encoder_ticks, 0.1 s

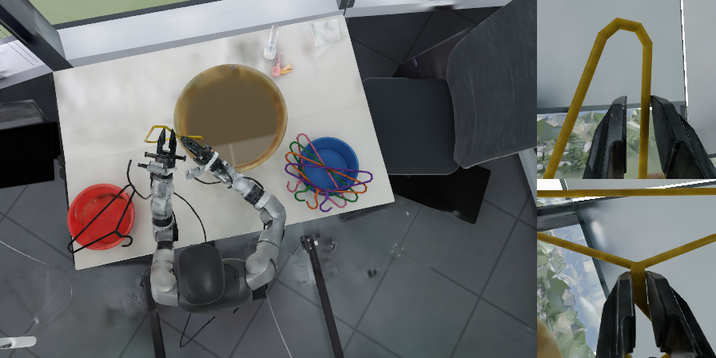R joints -70 -35 44 13 -21 0 -13, 432 11 320, 68 61 40, -22 -34 91, 10. L joints -70 10 2 -5 -17 28 2, 420 32 436, 78 -34 53, -38 -92 -3, 17. Camera 25 -171 1478, 20 -4 -98, -20 -98 0
1247,1654,2549,2198,1808,2048,1903,10,1250,2161,2066,1991,1860,2366,2070,17

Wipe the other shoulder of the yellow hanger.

1246,1655,2550,2202,1808,2041,1901,0,1245,2150,2057,2068,1879,2217,2029,17
